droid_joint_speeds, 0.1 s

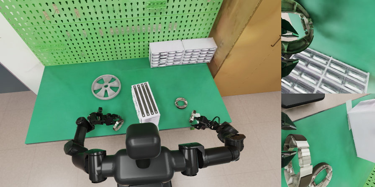R joints -24 -75 77 -63 -45 -40 34, 367 -448 48, 46 61 -65, 87 -46 19, 45. L joints -23 41 -30 -60 153 73 42, 408 177 94, 7 -86 -51, 47 -43 78, 45. Camera -119 5 1371, 52 -2 -85, -6 -100 -2

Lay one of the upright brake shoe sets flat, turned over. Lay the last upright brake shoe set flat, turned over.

[0.11, -0.44, 0.00, -0.31, 0.04, 0.02, -0.20, 0.57, 0.04, 0.20, 0.15, -0.02, 0.01, 0.03, -0.09, 0.57]
